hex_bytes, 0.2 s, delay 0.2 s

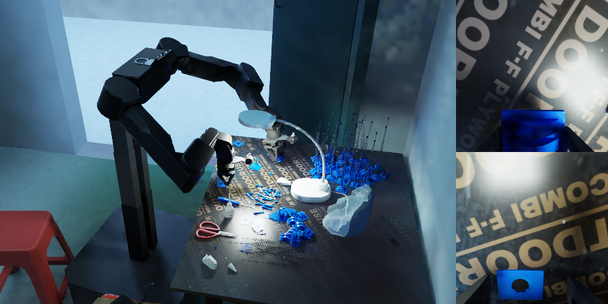R -4 1170 1522, 5 100 0, 1 0 -100, 56. L 213 1159 1664, 21 96 -17, -62 0 -79, 43. Camera 1204, 0 56 83, 100 0 0

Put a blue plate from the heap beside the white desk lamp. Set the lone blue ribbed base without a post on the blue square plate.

9009197D68018A184D6E66AF7D77697F77FD822B01
